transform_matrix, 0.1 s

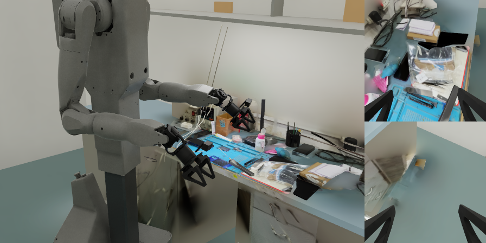R 593 -297 226, 78 -8 -62, 0 -99 13, 89. L 592 289 234, 78 9 -61, -1 -99 -16, 89. Base. Camera 1009 -1405 879, -40 85 -34, 91 42 0
right matrix: 0.627 -0.002 0.779 0.593 0.099 -0.992 -0.082 -0.297 0.773 0.128 -0.621 0.226; gripper: 0.089
left matrix: 0.621 -0.005 0.784 0.592 -0.127 -0.987 0.094 0.289 0.774 -0.158 -0.613 0.234; gripper: 0.089
base: 0.000 0.000 0.000

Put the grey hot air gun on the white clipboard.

base: 0.010 -0.001 -0.001
